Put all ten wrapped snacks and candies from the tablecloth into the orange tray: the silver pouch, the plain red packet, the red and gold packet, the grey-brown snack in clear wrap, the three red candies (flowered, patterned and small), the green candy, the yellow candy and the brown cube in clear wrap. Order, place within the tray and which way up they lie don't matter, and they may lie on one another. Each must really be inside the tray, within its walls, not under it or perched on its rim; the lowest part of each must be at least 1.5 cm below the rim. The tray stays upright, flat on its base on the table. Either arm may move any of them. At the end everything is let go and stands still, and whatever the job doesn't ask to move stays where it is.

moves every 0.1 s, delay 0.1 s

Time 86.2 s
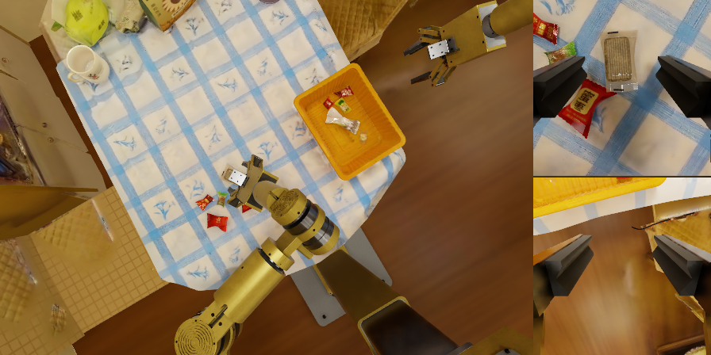C587 R587689331486598510472486595059e663612307 L476715263470594517547499589068e469634191

hold
L498506500
L495511501
L494511500
L495512500
L495513500
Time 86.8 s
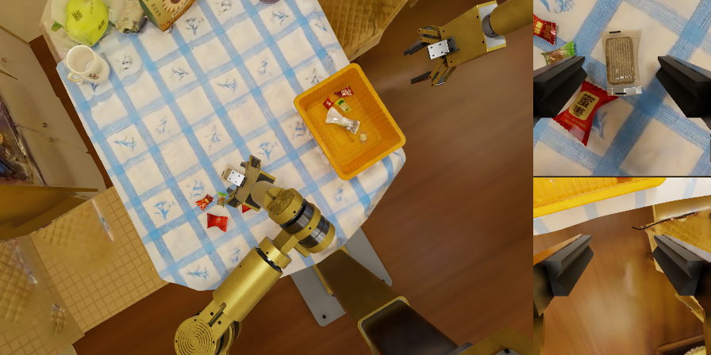C587 R587689331486598510472486595059e663612307 L474719263470594517546499589068e469636190

L495512500
L495512501
L495513501
L496512500
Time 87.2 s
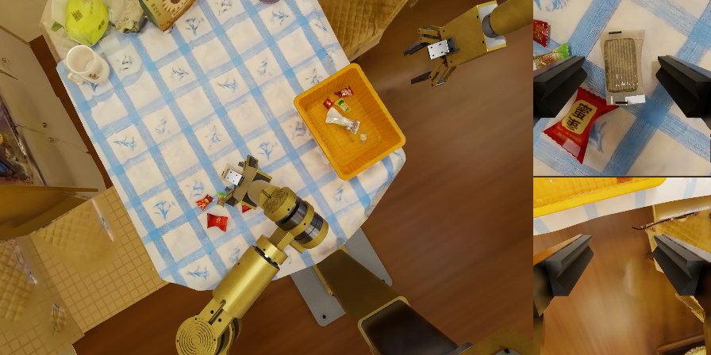C587 R587689331486598510472486595059e663612307 L473724264470594517546499589068e469638190

L497510500
L498508501
L499505500500500500460
L499501500500500500460
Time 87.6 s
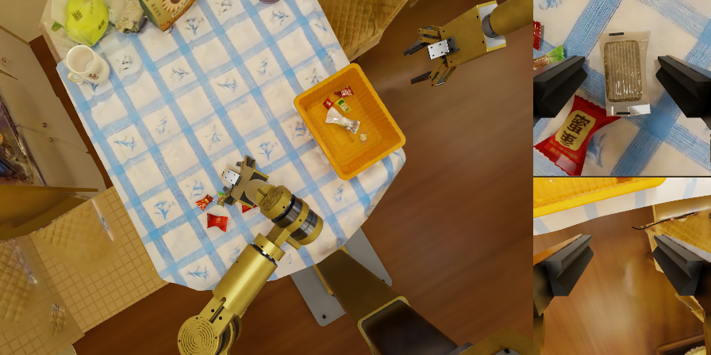C587 R587689331486598510472486595059e663612307 L471727264470594516546499589063e469639189

L499500500500500500460
L500500500500500500460
L500500500500500500460
L500500500500500500460
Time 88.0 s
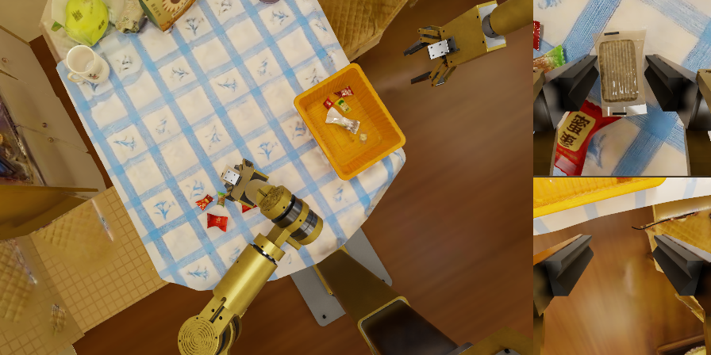C587 R587689331486598510472486595059e663612307 L471728264470594517546499589047e469639189

L504488502
L508476504
L518465513503508501490
L527460518505516502490e494480505
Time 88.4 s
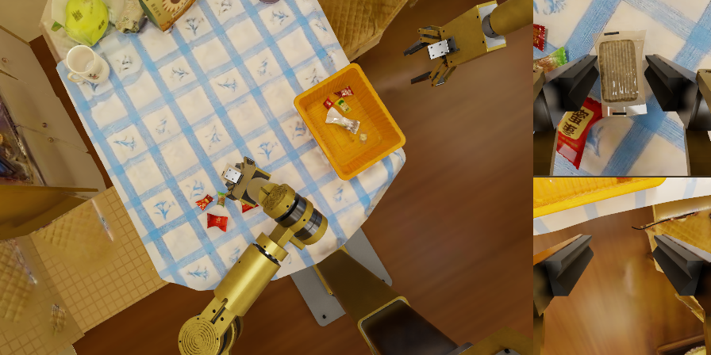C587 R587689331486598510472486595059e663612307 L473721266470594518548498588047e469636190

L530461519506517502490e495480505
L529462520507517503490
L533465520506517503490
L535465521506518503490
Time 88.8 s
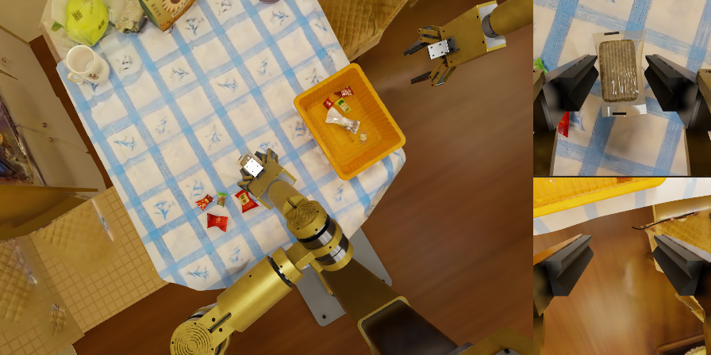C587 R587689331486598510472486595059e663612307 L487706274474591533568494573047e469629192

L537465522506518502490
L535467521506517502490
L536467521506517502490
L536468521506517502490
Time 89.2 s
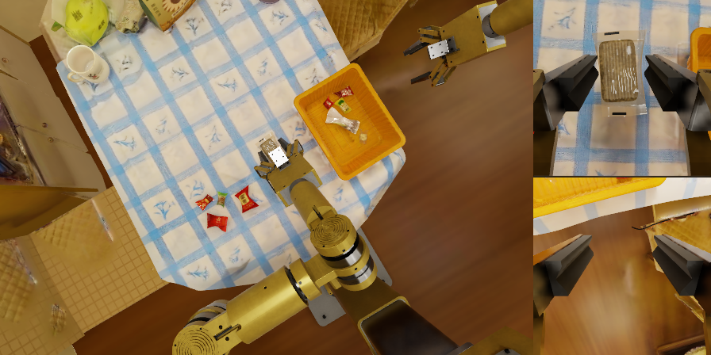C587 R587689331486598510472486595059e663612307 L501692282480586546585492552047e471623194

L534470519506517503490
L530474516506517503490e499484501
L516486509504510501490e496489501
L501495503
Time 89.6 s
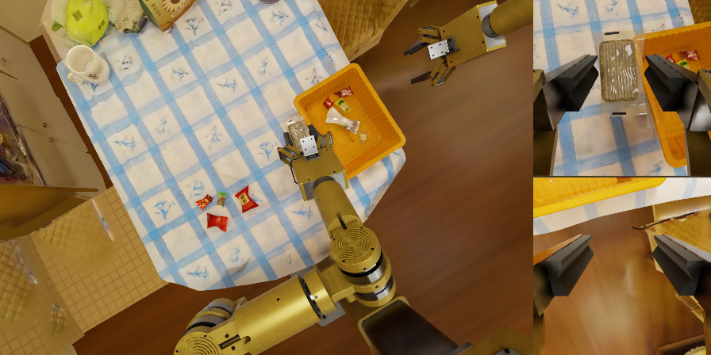C587 R587689331486598510472486595059e663612307 L516681289491582557595491528047e473618194

hold
hold
hold
L503502503500501500490e503502500
L513508511501505499490e507511500
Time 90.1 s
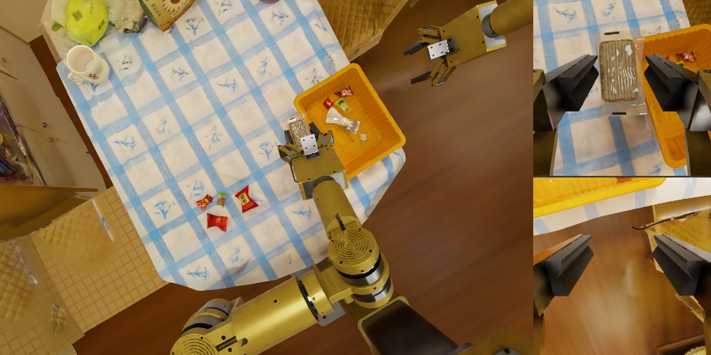C587 R587689331486598510472486595059e663612307 L515680290491581558596491527047e473618194

L525517519503509498490e511523498
L534527523504513498490e515534496
L538536524504515499490e519541493
L538543522505516499490e523545490
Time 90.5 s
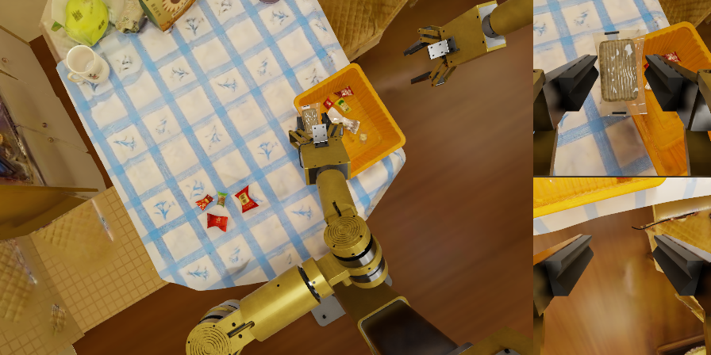C587 R587689331486598510472486595059e663612307 L525687300501578563599490511047e477627193

L535548516505516501490e523546486
L530554509504515503490e525544483
L527553502504514504490e524538482
L522549497503512504490e520532483
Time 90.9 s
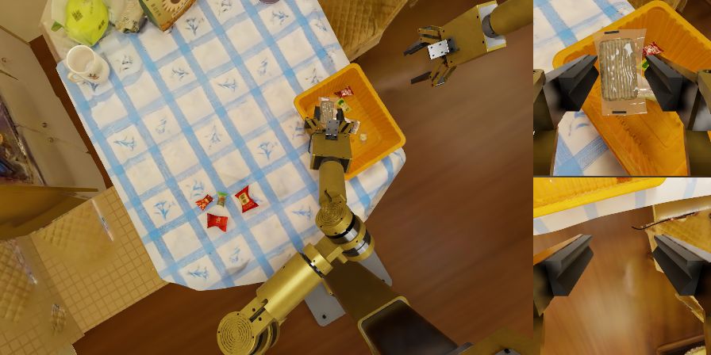C587 R587689331486598510472486595059e663612307 L538705308514572568599494486046e486644188

L516541494502509504490e517523486
L511526494501505502490e511514491
L506512496e505505496
L501503498
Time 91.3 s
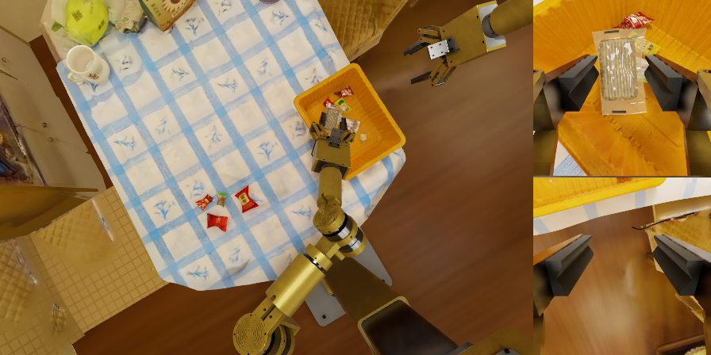C587 R587689331486598510472486595059e663612307 L544718307518570569597499475046e491654183

hold
hold
hold
hold
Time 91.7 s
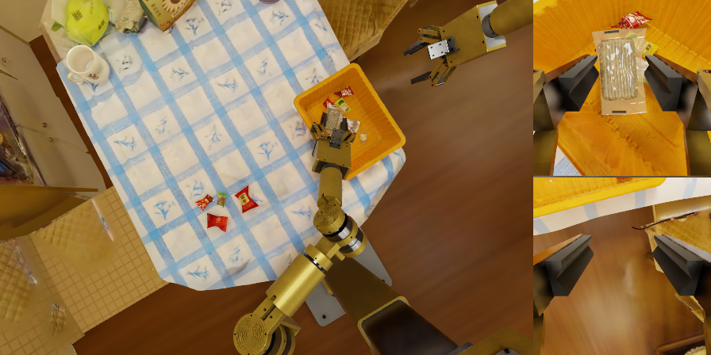C587 R587689331486598510472486595059e663612307 L545718307519570569597499474046e491654183

L500500500500500500514
L500500500500500500514
L500500500500500500513
L500500500500500500505
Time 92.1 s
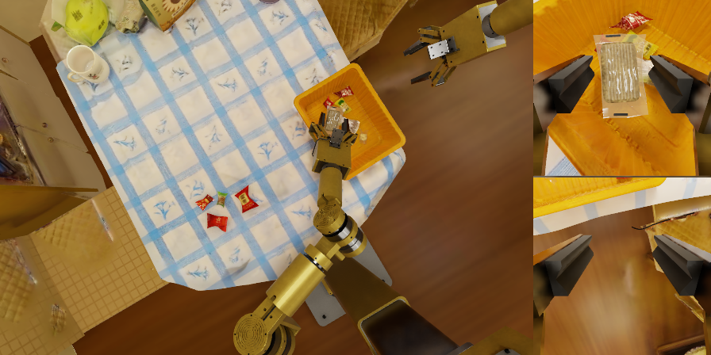C587 R587689331486598510472486595059e663612307 L545718307519570569597499474057e491654183

hold
hold
hold
L499486500
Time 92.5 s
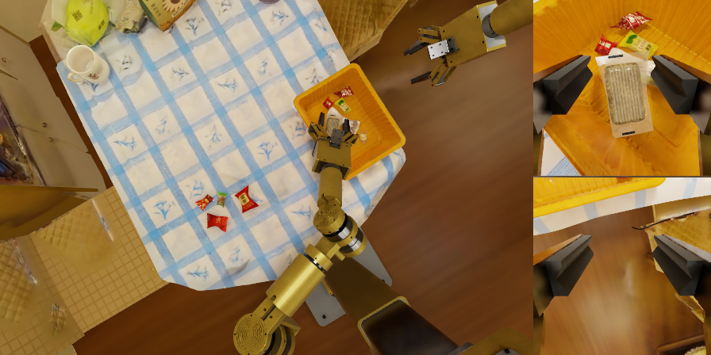C587 R587689331486598510472486595059e663612307 L545718307519570569597499474059e491653183

L499472499
L493457497495503503500
L487448493490505506500e490445526
L483446494490506506489e491439525
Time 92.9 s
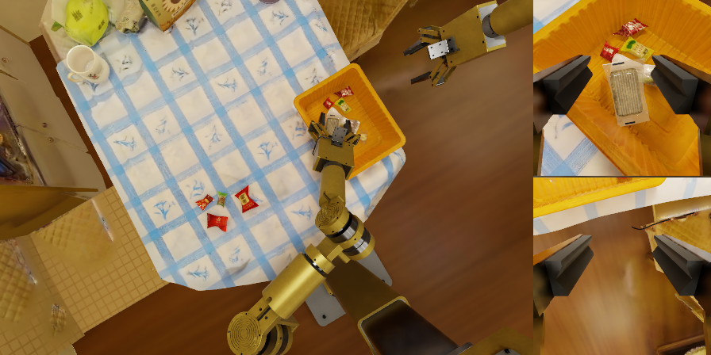C587 R587689331486598510472486595059e663612307 L543708304519576563596500472059e489647187

L476457493490506506489
L484473499495502503492
L496488503
hold
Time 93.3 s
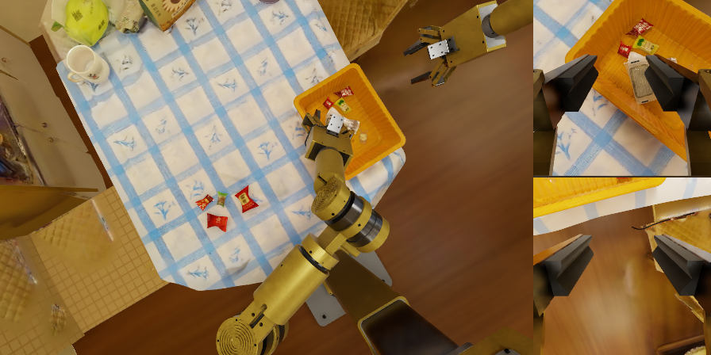C587 R587689331486598510472486595059e663612307 L536694301516584552594503466047e487629193

hold
hold
L492503498499501501500e496500500
L469512492496502505500e487500501
L440522484492503510500e476499501
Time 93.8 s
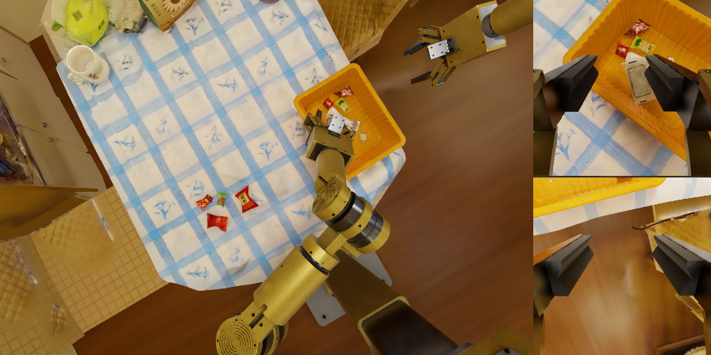C587 R587689331486598510472486595059e663612307 L534695300516584551593504464047e486629193

L414529474488504513500e465498500
L399531462485505514500e457497498
L391530449482506513500e452497495
L392525439480507511500e451496492
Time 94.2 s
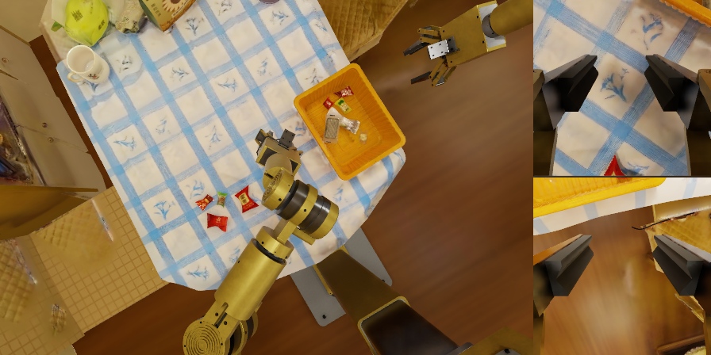C587 R587689331486598510472486595059e663612307 L499708286503595532588513454047e472628193

L400519433479508508500e452495490
L413513433481508505500e456495488
L430507439484506503500e462497487
L450504452487504501500e473497489
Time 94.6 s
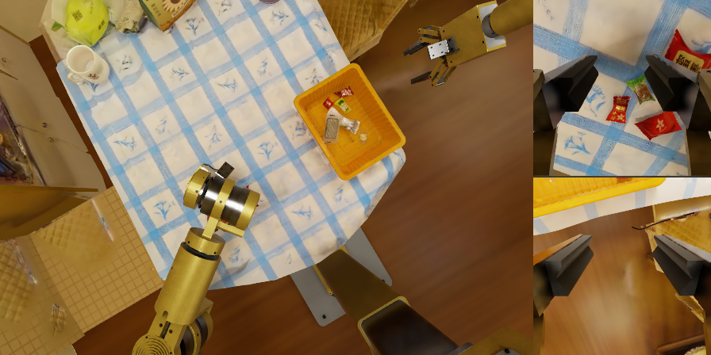C587 R587689331486598510472486595059e663612307 L462716258495600504579506439047e454627189

L470501471492502500500e484498493
L488500489e492499497
L497500498
hold
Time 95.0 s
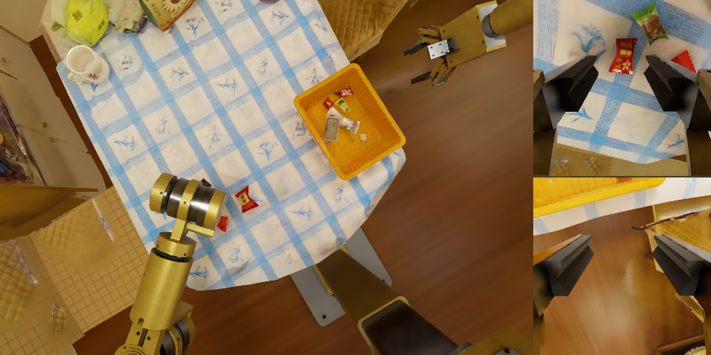C587 R587689331486598510472486595059e663612307 L451716247494600493577500436047e447626186

hold
hold
L500506500
L500512500
L500510499
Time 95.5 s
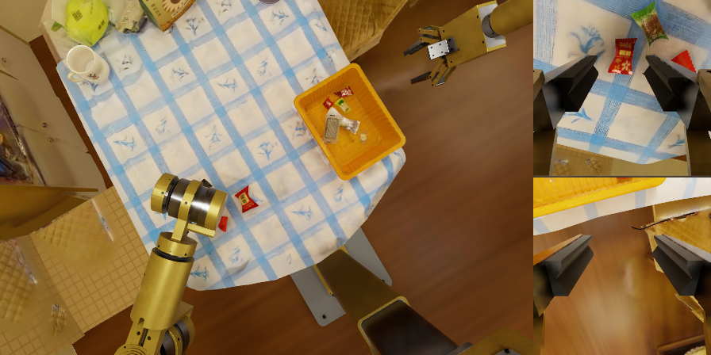C587 R587689331486598510472486595059e663612307 L451718247494600493577500436047e447626186

L500510498
L500513499
L500510498
L500510498
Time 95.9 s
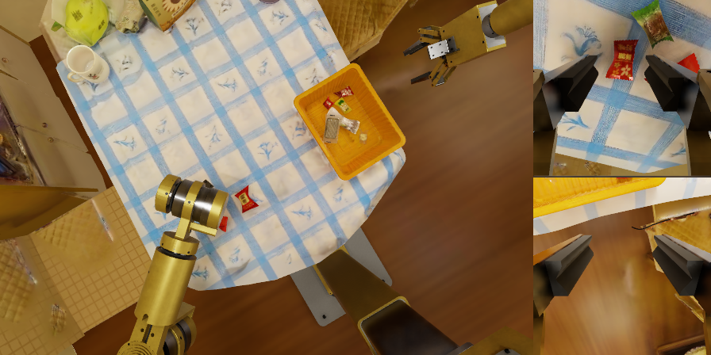C587 R587689331486598510472486595059e663612307 L451722246494600493577500436047e448629186

L499513499
L500510499
L500508499
L500508499
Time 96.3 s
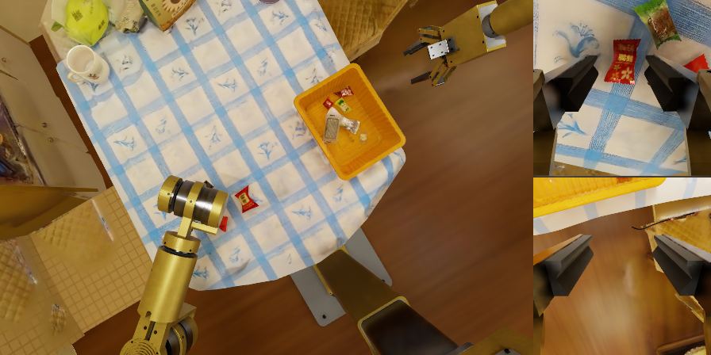C587 R587689331486598510472486595059e663612307 L451726246494600493577500436047e448631185

L500505499500500500460
L500502499500500500460
L500500500500500500465
L500500500500500500472
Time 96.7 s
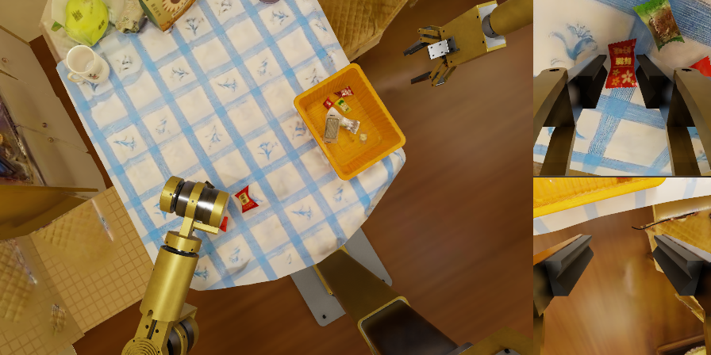C587 R587689331486598510472486595059e663612307 L451728246494600493577500436029e448632185

L500500500500500500472
L500500500500500500472
L505488502
L510475504
L522465512505503498490
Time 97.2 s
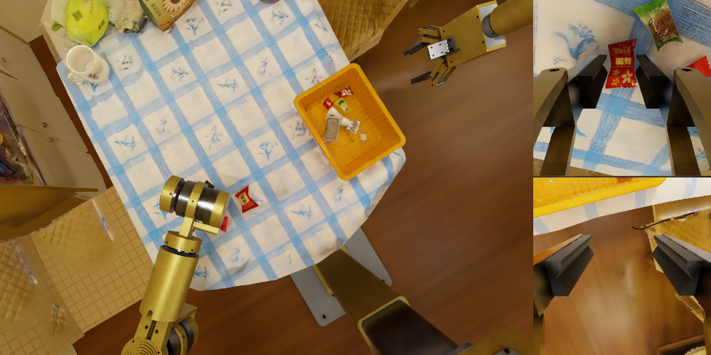C587 R587689331486598510472486595059e663612307 L451725246494600493577500436029e448630185

L532460517508505495490
L536461518509505494490
L538463519509504495490
L540464519509505495490
